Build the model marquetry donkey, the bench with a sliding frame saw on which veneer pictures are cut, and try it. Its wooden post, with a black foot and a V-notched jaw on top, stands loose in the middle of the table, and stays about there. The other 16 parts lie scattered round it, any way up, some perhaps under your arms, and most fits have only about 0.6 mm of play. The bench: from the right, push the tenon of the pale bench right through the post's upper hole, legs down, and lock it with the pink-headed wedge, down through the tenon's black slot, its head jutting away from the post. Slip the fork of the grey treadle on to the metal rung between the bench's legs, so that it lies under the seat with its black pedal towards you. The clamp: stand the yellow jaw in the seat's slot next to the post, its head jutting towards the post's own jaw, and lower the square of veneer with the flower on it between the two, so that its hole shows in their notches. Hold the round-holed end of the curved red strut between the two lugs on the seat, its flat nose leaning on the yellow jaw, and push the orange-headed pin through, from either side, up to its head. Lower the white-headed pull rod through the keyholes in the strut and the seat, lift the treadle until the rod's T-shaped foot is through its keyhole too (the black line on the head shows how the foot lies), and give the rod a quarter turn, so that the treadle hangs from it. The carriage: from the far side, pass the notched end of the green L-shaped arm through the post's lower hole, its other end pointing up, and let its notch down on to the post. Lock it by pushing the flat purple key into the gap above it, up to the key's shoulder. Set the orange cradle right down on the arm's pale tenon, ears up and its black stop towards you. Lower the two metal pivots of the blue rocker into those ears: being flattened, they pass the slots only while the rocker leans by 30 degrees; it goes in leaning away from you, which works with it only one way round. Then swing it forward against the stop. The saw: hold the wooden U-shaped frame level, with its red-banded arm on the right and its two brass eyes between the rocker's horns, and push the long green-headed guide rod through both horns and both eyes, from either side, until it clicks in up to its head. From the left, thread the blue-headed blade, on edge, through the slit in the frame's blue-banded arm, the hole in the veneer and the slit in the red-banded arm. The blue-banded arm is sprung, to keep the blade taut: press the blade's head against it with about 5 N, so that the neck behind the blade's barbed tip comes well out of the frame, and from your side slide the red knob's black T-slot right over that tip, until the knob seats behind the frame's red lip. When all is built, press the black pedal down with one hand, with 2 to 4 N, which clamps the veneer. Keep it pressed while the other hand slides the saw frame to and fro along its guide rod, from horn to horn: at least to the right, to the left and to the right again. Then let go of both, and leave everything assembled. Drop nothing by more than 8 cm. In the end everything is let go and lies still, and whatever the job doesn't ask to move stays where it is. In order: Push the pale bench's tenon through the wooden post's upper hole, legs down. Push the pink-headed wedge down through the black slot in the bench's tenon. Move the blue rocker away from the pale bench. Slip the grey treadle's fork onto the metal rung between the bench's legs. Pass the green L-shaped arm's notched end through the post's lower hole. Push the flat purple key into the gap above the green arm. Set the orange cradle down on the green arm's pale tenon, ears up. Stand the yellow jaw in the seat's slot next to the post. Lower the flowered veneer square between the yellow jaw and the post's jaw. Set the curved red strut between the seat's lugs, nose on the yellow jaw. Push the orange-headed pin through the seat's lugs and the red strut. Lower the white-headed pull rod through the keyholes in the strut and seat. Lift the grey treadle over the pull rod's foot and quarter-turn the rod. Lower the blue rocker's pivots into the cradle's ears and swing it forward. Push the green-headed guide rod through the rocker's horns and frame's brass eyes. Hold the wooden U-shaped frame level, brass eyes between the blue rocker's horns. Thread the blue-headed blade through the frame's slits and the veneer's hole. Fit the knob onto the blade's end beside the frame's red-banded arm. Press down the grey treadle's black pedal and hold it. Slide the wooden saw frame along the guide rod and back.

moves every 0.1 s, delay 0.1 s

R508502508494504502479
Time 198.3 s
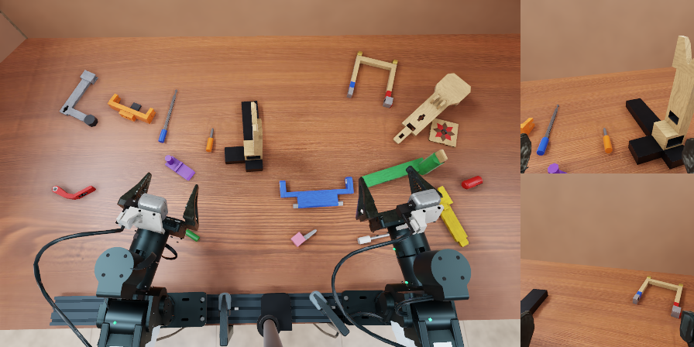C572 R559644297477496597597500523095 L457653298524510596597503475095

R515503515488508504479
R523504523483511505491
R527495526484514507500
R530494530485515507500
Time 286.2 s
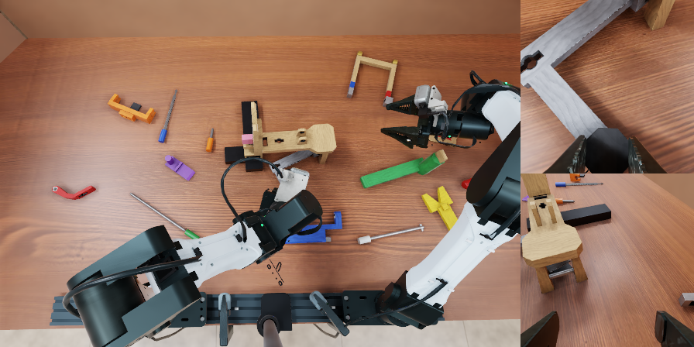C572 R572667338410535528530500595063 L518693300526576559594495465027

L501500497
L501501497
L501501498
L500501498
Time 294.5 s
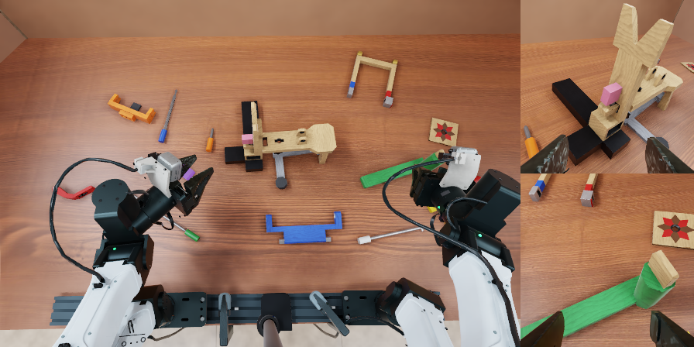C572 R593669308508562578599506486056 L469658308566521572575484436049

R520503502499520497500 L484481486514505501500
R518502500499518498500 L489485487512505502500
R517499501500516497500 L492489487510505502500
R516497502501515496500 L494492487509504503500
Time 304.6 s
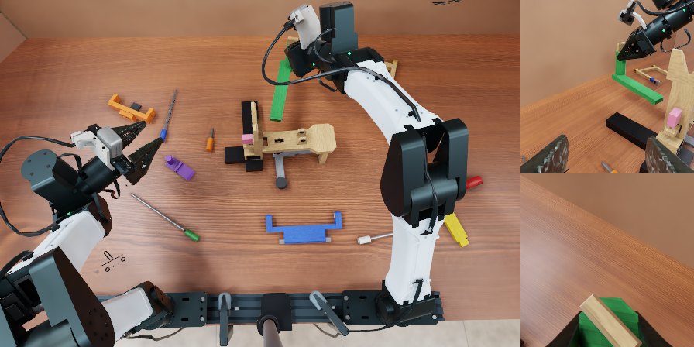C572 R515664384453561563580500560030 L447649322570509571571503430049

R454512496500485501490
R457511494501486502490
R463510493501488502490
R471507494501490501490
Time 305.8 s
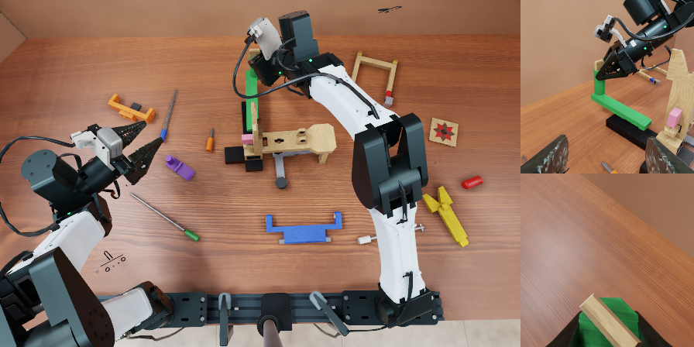C572 R495669382441559555567499574030 L447649322570509571571503430049

R494515485497496500490
R494509488498496500490
R494503490499496501490
R495500492500497501490
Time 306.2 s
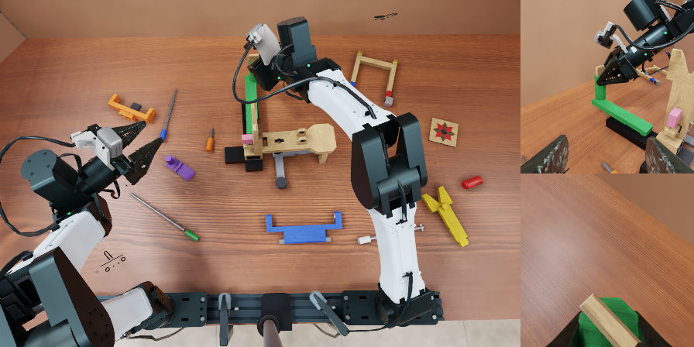C572 R495673381441560554567500574030 L447649322570509571571503430049

R495500492499497501490
R495500491499497501490
R495499492499497501490
R495498493500497501490
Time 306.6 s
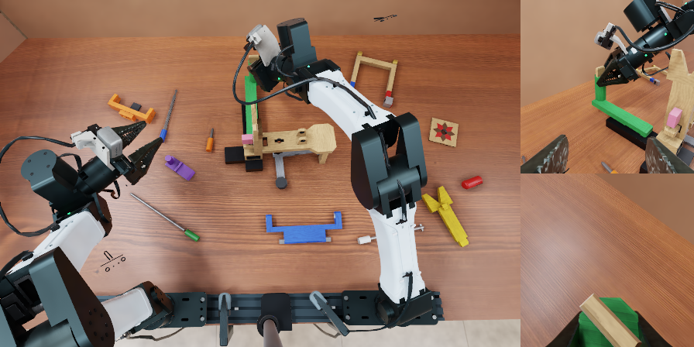C572 R495675380441561552566501575030 L447649322570509571571503430049

R496494496
R498493498
R499492499
R500493499
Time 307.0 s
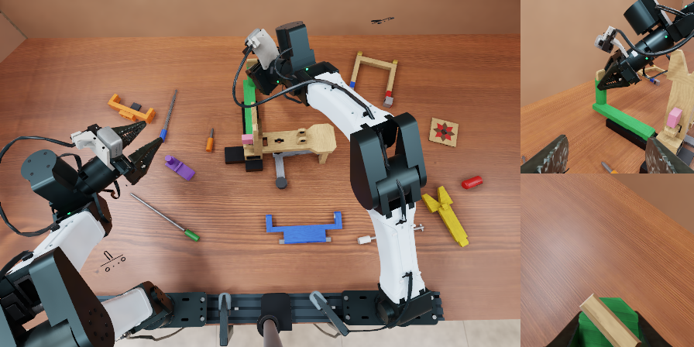C572 R494675379439561551565501576030 L447649322570509571571503430049

R500493500
R500493501
R500495501
R500497501
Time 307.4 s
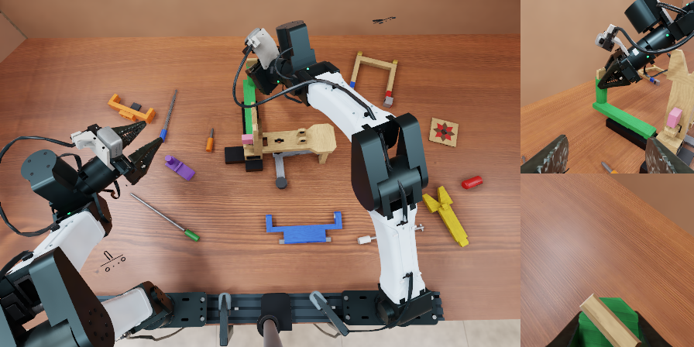C572 R494674378439560551565501576030 L447649322570509571571503430050

hold
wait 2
R500500500
R500500499
R500500498
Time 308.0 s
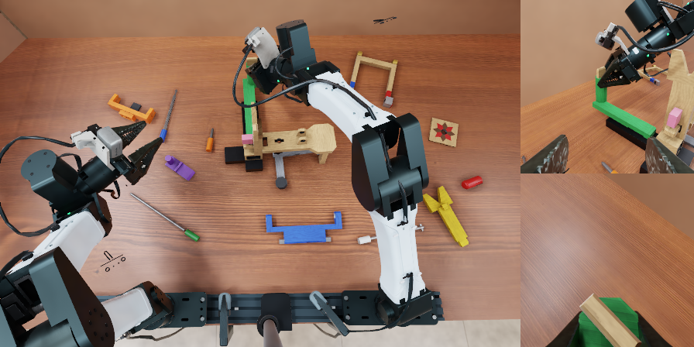C572 R494673378439560552565501576030 L447649322570509571571503430050

R500500496
R501500496
R501501497
R501501497
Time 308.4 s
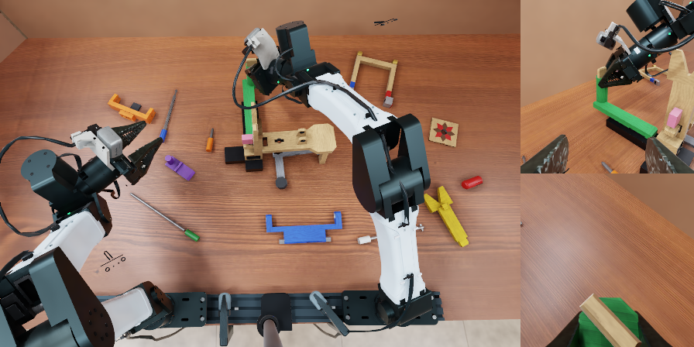C572 R494673377438560552564500576030 L447649322570509571571503430050

R501502497499500500490
R501502497
R501501497
R501501497
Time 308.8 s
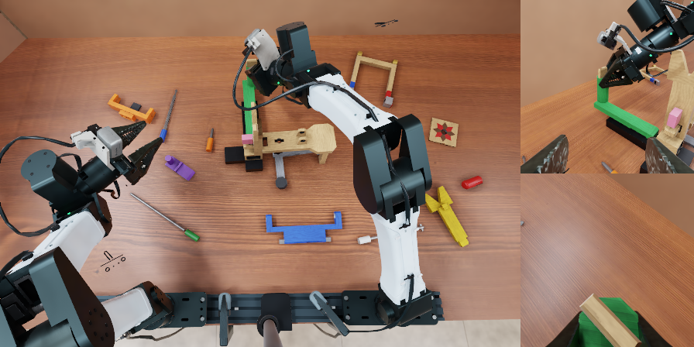C572 R494673377438560551564501576030 L447649322570509571571503430050

R501501498
hold
hold
hold
hold
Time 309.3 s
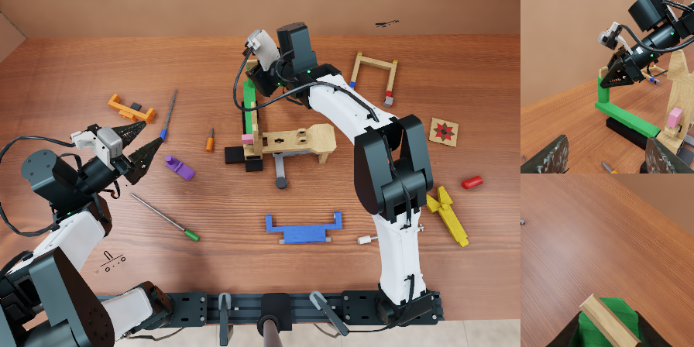C572 R494673376439560551564501576030 L447649322570509571571503430050

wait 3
R500500499
R500500498
R500500497
R500499497
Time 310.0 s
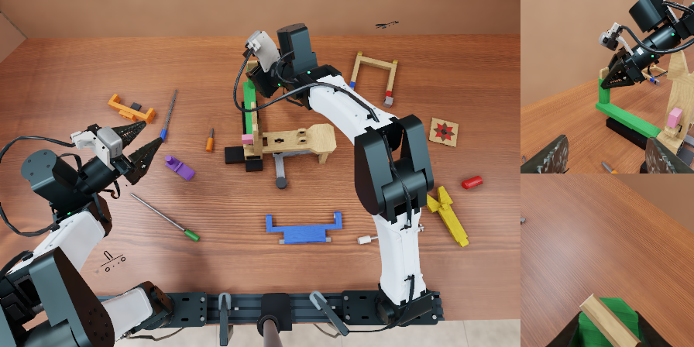C572 R494673376438560551564501577030 L447649322570509571571503430050

R500499496
R499499496
R499500496
R499500497
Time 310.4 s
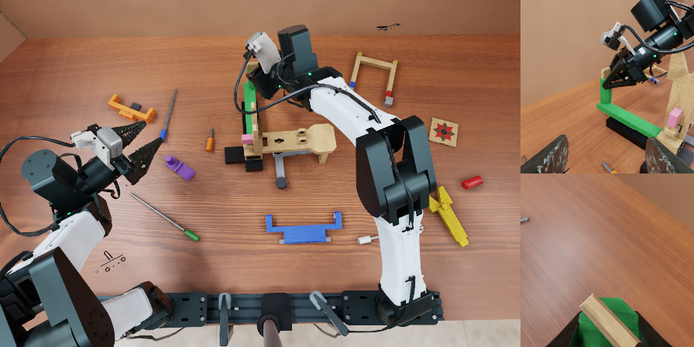C572 R494673374438560551564501577030 L447649322570509571571503430050

R500501497
R500501496
R501502496
R501502496
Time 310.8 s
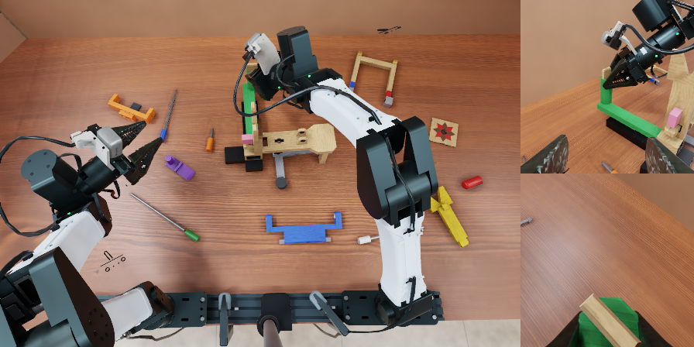C572 R494672373438559551564500577030 L447649322570509571571503430050

R502503498
R502503499
R502502500
R502502500
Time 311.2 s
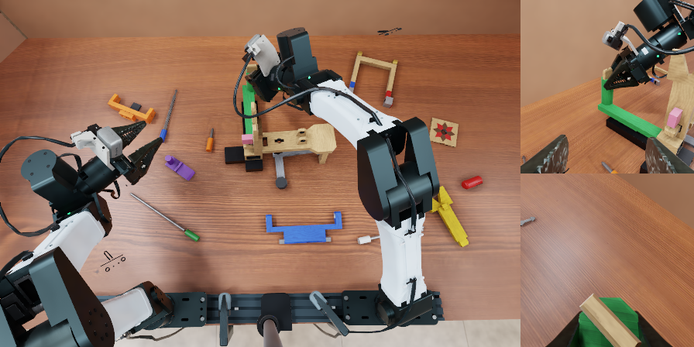C572 R494672372438560551564501577030 L447649322570509571571503430050

R502502500
R502502500
R502502501
R501502501
R501501501
R501501501
R501501501
R501501501
R501501501
R501502497
R502502494
R502501491
R501499490
R501499490
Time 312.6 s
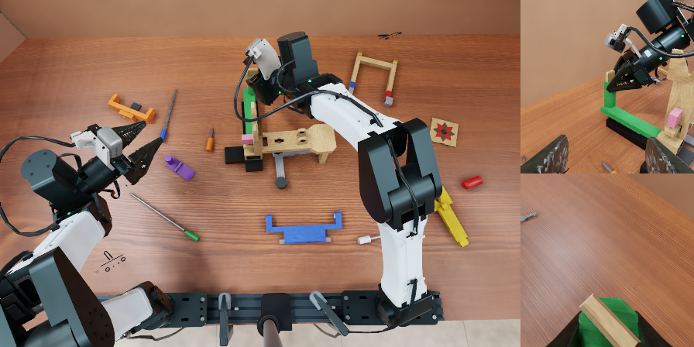C572 R494673370438560551565502576030 L447649322570509571571503430050

R501499490
R501499490
R501499490
R501499494
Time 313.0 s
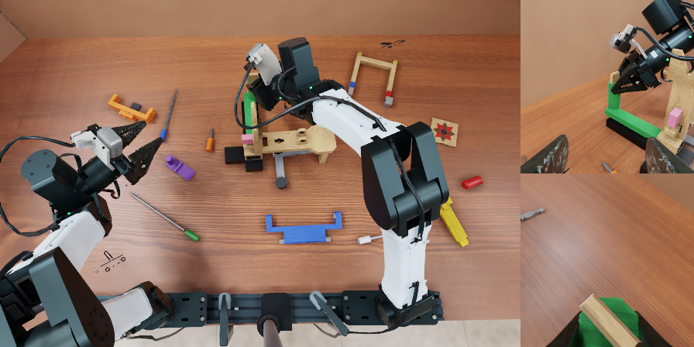C572 R495673366438560551564502576030 L447649322570509571571503430050

R501499494
R501500494
R501500494
R501501495
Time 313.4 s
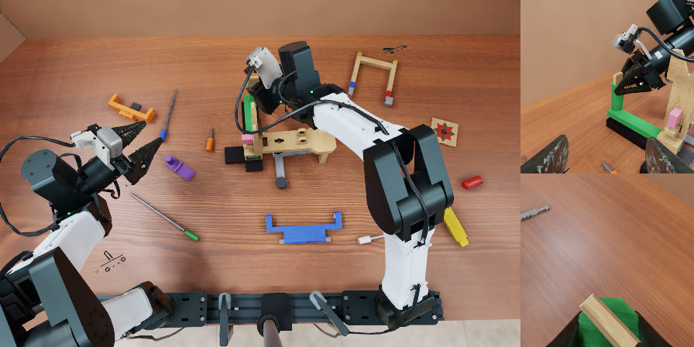C572 R495673364438560551564502576030 L447649322570509571571503430050

R501501496
R501501495
R501501495
R501501497
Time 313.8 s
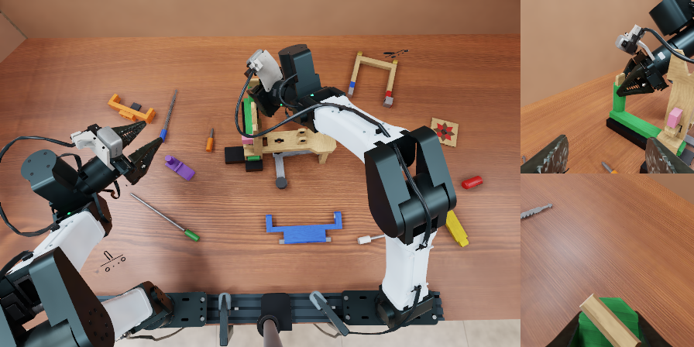C572 R495673363438560551564502576030 L447649322570509571571503430050

hold
hold
hold
hold
R500502499
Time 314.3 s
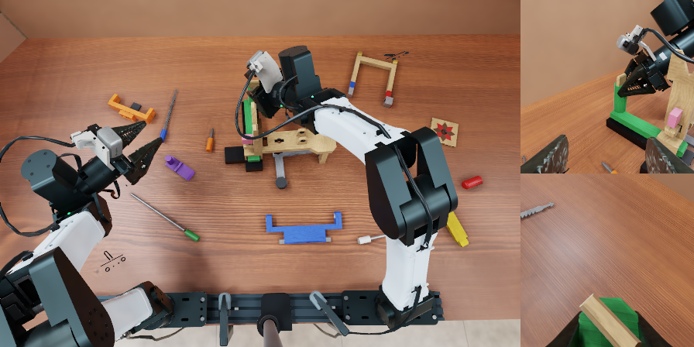C572 R495673362438560551564502576030 L447649322570509571571503430050

R500503499
R500503498
R500503498
R500503498
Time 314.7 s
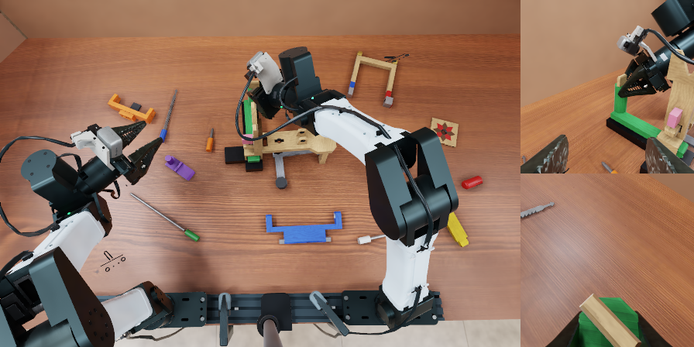C572 R495673362438559551564502576030 L447649322570509571571503430050

R500503498
R500504498
R500504498
R500504498
R500504498
R500504498
R500504498
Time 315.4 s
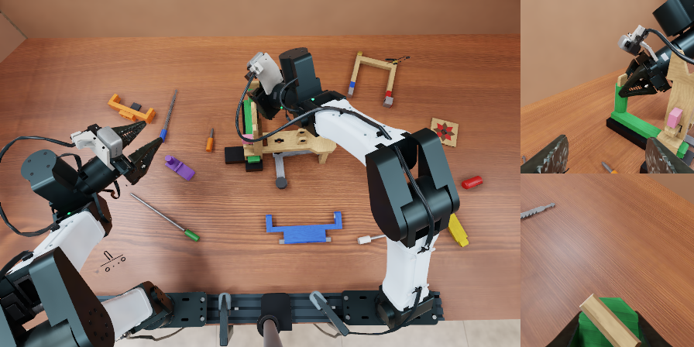C572 R495673362438559552564501576030 L447649322570509571571503430050

R500504499
R500503499
R500503499
R500503499
R500503499
R500503499
R500503499
R500503499
R500503499
R500503499
R500503500
R500503500
R500503501
R500503502499501500490
R501503501
R501503501
R500503500
R500504500
R501504500
R501504499
R501504499
R501504498
R501504499
R501504499
R500504499
R500504499
R501504499
R500504499
R500504499
R500503499
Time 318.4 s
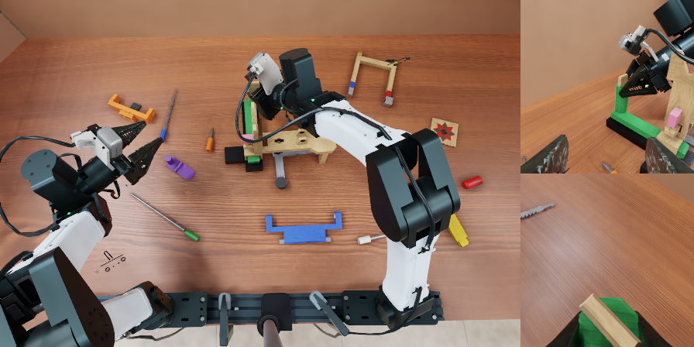C572 R495673362438559552565501576030 L447649322570509571571503430050

R500503499
R500503499
R500503499
R500503499
R499503499
R499503499
R499503499
R499503499
R500503499
R500502498
R500502498
R500503497
R499503497
R499503497
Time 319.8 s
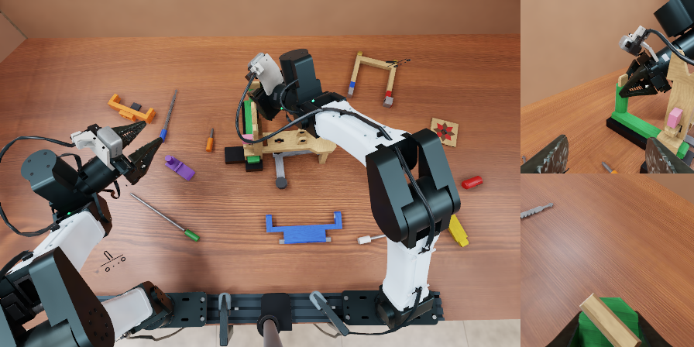C572 R495673362438559552565501576030 L447649322570509571571503430050

R499503498
R499504498
R499503498
R500503498
R499503498
R499503499
R499503499
R499503499
R499503499
R500503499
R499503499
R499503499
R499502499
R499502500
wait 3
R499501500
R499500500
R499499500
hold
R499498500
R499497500
R499497500
R499497500
R499497500
R500495501
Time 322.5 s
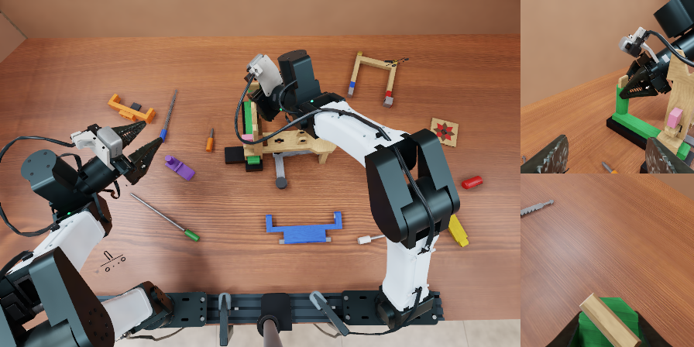C572 R495674361439560552565501576030 L447649322570509571571503430050

R500496500
R500496500
R500496499501499501490
R500496499
R500496498502499501490
R500496498
R501497498
R500497499
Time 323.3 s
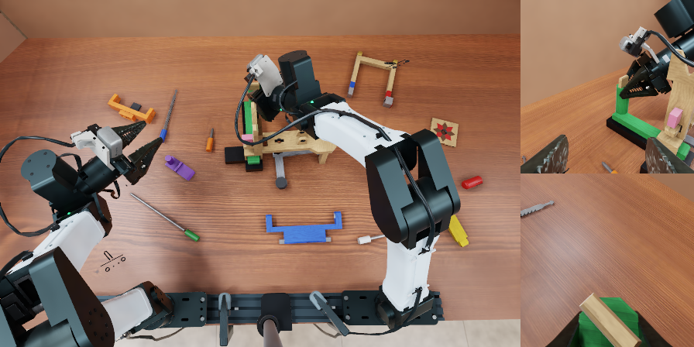C572 R495674361439559552565500576030 L447649322570509571571503430050

R500497499
R500498499
R500498500
hold
hold
R500499501
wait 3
R500500502
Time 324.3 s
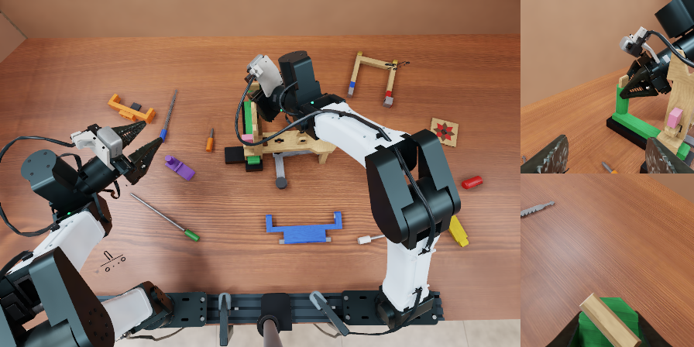C572 R495673361438559552565500576030 L447649322570509571571503430050

R500501502
R500501502499500500490
R501502502
R500502503
R500502503
R501503503
R500503503
R500503503
R501502503
R501502503
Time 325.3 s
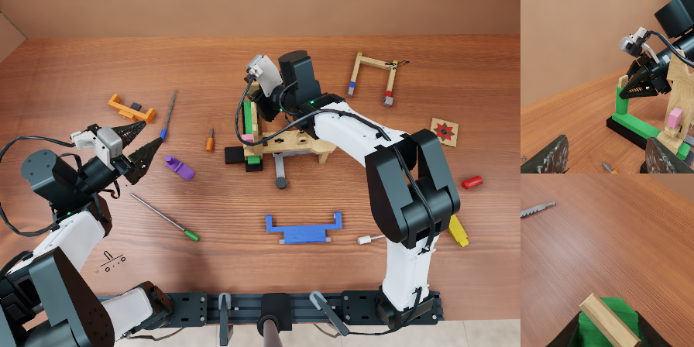C572 R495674361438559552564501577030 L447649322570509571571503430050

R501501502
R501501502
R501501502
R501501502
R501500502
R501501502
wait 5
R501500501500501499523 L498509499498498501476
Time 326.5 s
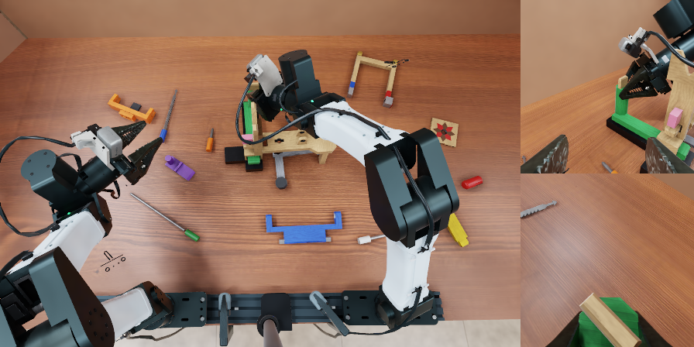C572 R495674361437559551564502577030 L447649322570509571571503430050

R501500501500501499523 L495518498496497503476
R500496502500501500514 L491531497494495505488
R499483504503501502500 L489538496496494508500
R498481503503501503500 L491534496498495509500
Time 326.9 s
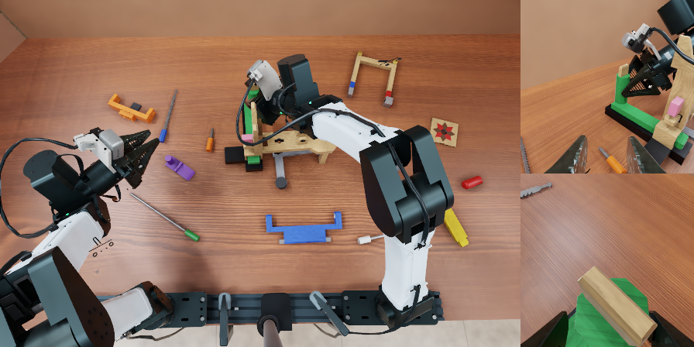C572 R495679361439562549564502577051 L444656322567515573574499433026

R502475500503501503500 L492539494496495509500
R506469496503501503500 L491543492494495509500
R508467494503501502500 L492543491494495508500
R511466493503501502500 L492545490494495508500
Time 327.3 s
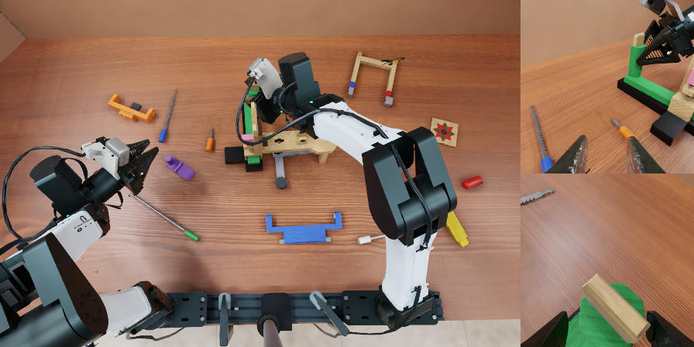C572 R496674360439561551564501577051 L441667321561524575578500437026

R513468494503501502500 L492547490493495508500
R514474494 L493542490493496507500
R516469503505502502500 L495536490494497507500
R516463511509503502500 L496532490494497507500
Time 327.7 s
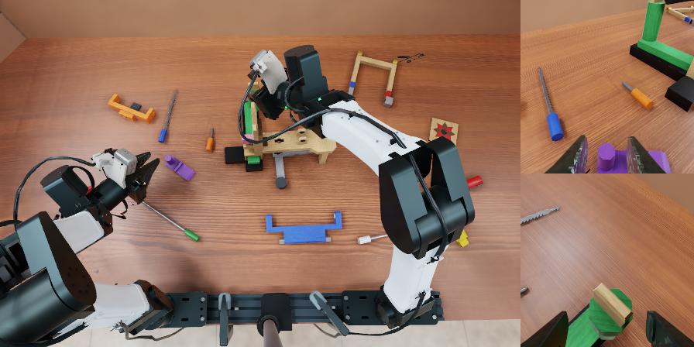C572 R498666359439558553565499576051 L437679319555533576581501441026

R515461514510503502500 L498530490494498505500
R515454518513504502500 L500521491496499503500
R515446522515505502500 L502513492497499502500
R515440523517505503500 L503508493
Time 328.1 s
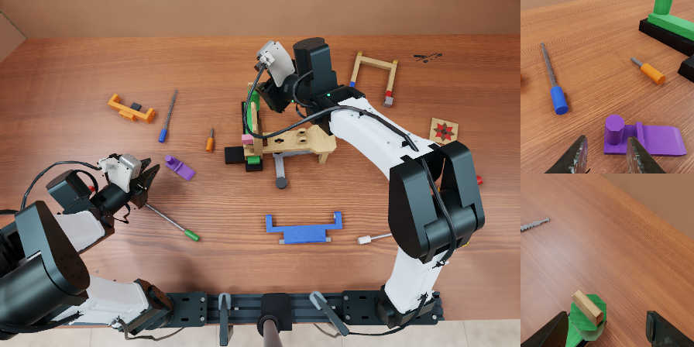C572 R501659363440554558567494574051 L436685318552539576582502443026

R516436523518505503500 L504506494
R518436522517506503500 L504505494
R518439520516506502500 L504504494
R519438518516506502500 L504503496
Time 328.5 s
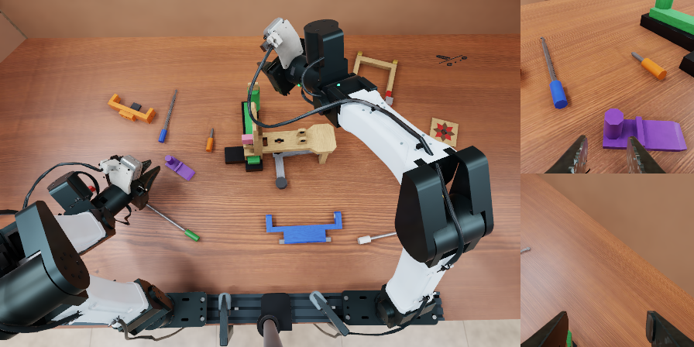C572 R505646369442544568570486570051 L436687317551540576583501444026

R519437517517506502500 L502501498
R520436516517506502500 L501500499
R519434510517507503500 L501500499
R519433503516507503500
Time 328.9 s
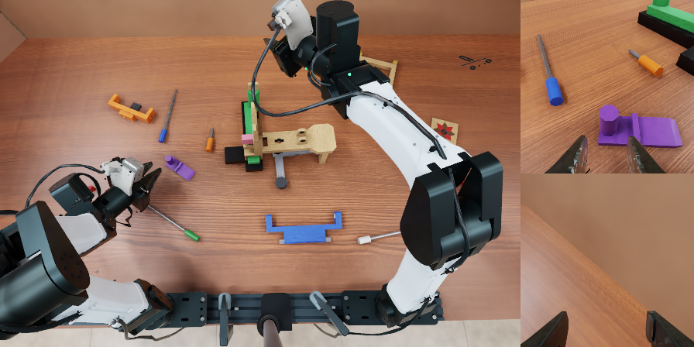C572 R509633374445534576574477564051 L436687317551540576582502443026

R518432499516507503500
R515434490515507504500
R512437482513507505500
R509444475510507505500
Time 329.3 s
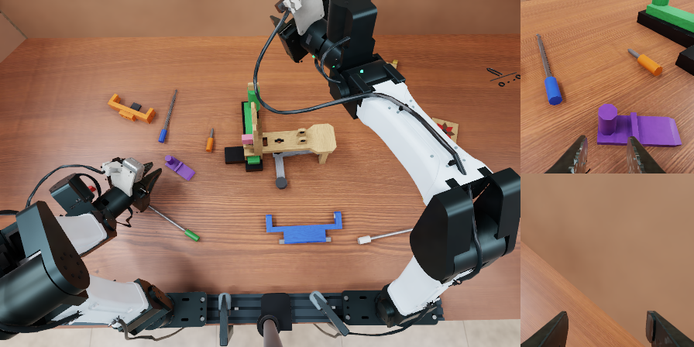C572 R512616372449522583578471556051 L436687316551540576582501443026

R505463466506506505500
R498480460501505506500
R497490458498504506500
R498496458497504507500
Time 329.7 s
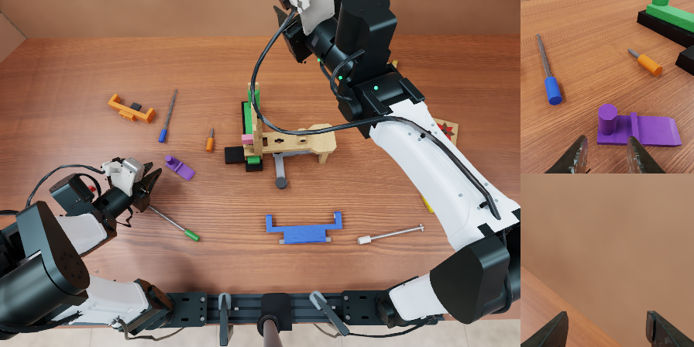C572 R511606360451516586581471551051 L436687316551540576582501443026

R500501457496504507500
R500505457495504507500
R500508458495503506500
R502512459495503506500
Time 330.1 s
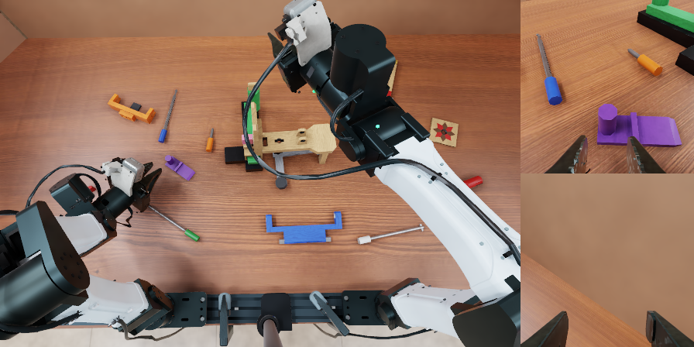C572 R509607345451516586582477552051 L436687316551540576582501443026

R503515461494503506500
R504518462494503505500
R505520462494503505500
R506521463494503505500
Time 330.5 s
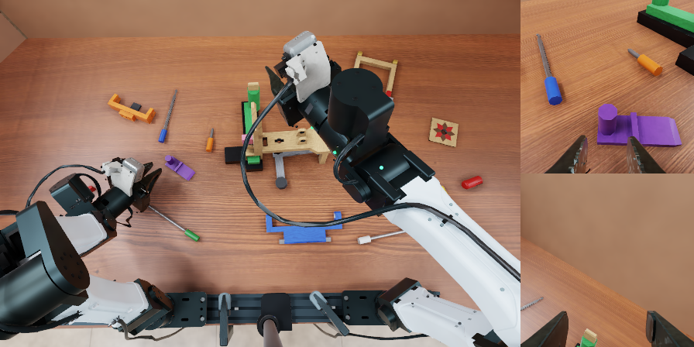C572 R509612334451519585583482552051 L436687316551540576582501443026

R508524464493503505500
R509526465493503504500
R509527466493503504500
R510529467493503504500
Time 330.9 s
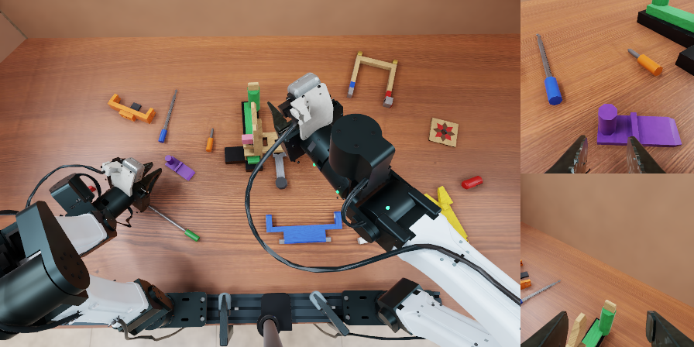C572 R510620320450522584584487553051 L436687316551540576582501443026

R511531468493503503500
R512532469493503503500
R512533471494503503500
R513534471494503503500
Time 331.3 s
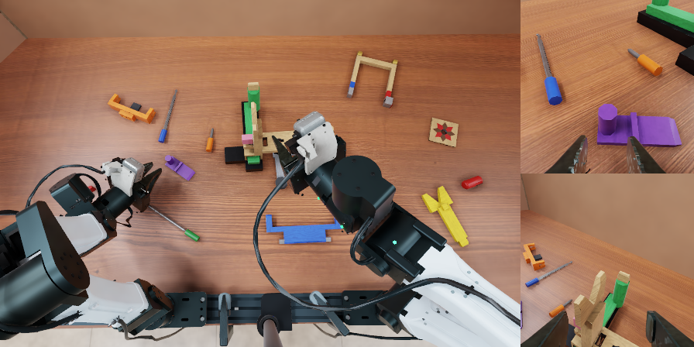C572 R512629309450526582584492554051 L436687316551540576582501443026

R513534473494503502500
R514534475494503503500
R514533478494503502500
R513532480495503502500
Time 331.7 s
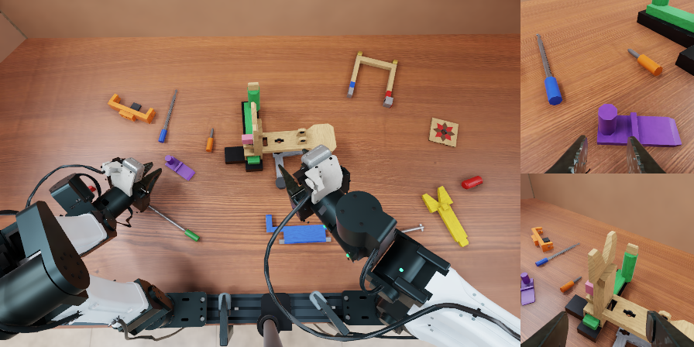C572 R515638300449529581584496554051 L437687316551540576582501443026

R511526484496503502500
R509519490496503501500
R508516493497503501500
R507516493497502501500
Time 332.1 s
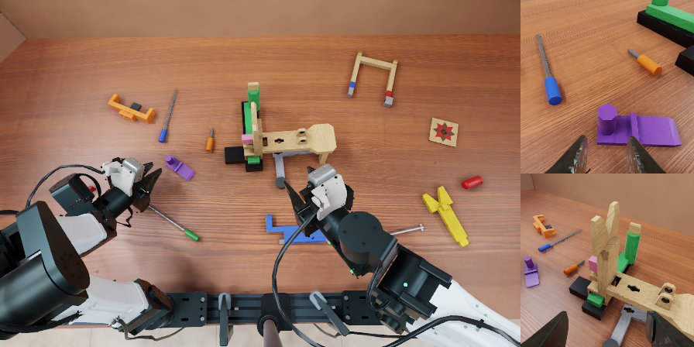C572 R517643296450530581585498553051 L437687316552540576582501443026

R507518493497502500500
R506516494498502501500
R506515494498502501500
R506515494497502500500
